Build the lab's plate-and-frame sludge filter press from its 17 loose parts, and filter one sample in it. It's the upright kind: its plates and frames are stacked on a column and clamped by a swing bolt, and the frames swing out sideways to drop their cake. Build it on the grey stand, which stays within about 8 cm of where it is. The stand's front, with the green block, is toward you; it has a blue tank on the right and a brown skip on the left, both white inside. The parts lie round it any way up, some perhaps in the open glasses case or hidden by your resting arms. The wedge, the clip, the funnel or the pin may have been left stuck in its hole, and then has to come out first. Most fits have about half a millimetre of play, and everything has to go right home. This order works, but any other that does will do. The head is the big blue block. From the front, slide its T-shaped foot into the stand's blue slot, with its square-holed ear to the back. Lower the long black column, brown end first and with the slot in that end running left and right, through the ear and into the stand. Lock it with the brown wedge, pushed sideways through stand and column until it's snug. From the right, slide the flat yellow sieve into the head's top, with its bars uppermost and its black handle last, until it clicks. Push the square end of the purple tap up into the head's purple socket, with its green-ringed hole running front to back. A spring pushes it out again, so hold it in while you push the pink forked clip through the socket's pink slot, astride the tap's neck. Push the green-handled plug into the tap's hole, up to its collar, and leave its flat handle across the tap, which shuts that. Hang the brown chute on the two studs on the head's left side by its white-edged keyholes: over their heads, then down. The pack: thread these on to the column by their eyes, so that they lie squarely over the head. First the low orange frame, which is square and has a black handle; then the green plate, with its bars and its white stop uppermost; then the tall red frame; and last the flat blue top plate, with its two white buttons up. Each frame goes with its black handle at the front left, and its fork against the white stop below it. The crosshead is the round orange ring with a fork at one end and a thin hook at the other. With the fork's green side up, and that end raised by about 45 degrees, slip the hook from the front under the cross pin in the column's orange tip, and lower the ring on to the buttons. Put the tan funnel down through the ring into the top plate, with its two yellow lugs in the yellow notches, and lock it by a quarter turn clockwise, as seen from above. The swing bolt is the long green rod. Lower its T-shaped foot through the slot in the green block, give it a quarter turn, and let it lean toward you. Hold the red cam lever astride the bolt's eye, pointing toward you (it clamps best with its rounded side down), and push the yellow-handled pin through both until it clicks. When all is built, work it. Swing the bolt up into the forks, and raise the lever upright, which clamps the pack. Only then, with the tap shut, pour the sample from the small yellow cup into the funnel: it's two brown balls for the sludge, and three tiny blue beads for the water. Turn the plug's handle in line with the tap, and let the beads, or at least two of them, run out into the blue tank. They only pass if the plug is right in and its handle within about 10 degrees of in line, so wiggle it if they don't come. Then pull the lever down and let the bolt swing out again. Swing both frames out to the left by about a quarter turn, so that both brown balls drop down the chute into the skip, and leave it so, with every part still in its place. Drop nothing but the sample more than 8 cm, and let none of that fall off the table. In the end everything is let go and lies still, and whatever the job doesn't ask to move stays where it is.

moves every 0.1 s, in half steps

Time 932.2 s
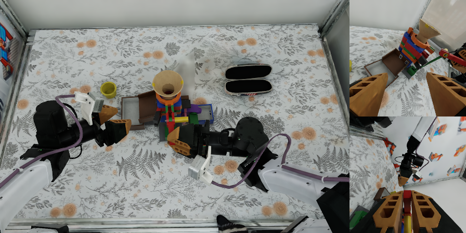C565 R494662308401503510500402522012 L463675331579533552561457434071

R501528460523500501490
R502530462524502500490
R503522476517502500490
R500522480517502500490
R501522484517504500490
